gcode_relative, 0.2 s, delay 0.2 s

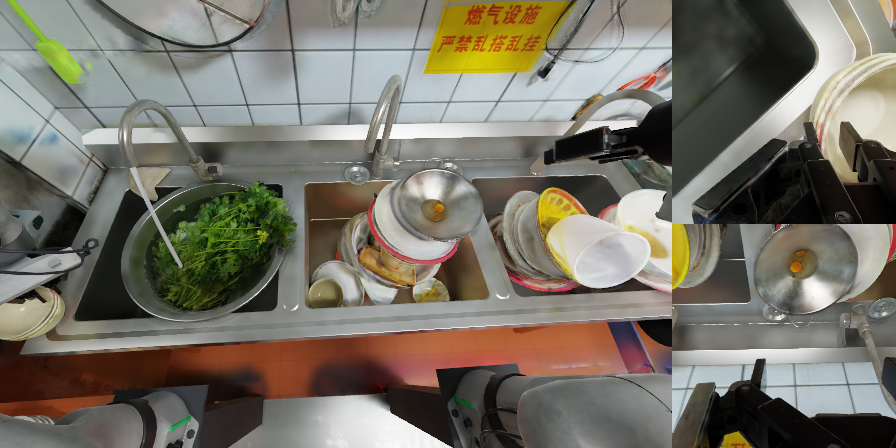R 353 -404 634, 51 2 -86, -1 100 1, 88. L 280 636 296, -21 24 -95, -75 59 32, 25. Camera 74 -3 937, 50 -6 -87, -6 -100 3

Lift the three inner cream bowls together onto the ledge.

T2 G91 G1 X0.2 Y0.1 Z3.7 A0.0 B0.0 C0.0 S24.3
